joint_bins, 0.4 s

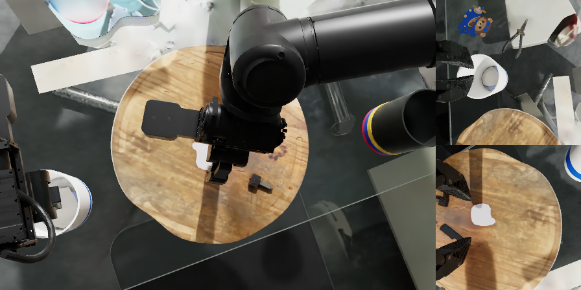R joints -57 -13 95 -86 -103 67 -47, 255 2 77, 0 0 -100, 89 -46 0, 67. L joints -25 73 -49 -123 135 48 76, 251 293 198, 1 10 -100, -11 -99 -10, 14. Camera 203 141 867, 7 -18 -98, -32 -94 15

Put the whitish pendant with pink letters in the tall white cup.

129 133 128 132 127 127 126 181 128 128 128 128 128 128 128 37
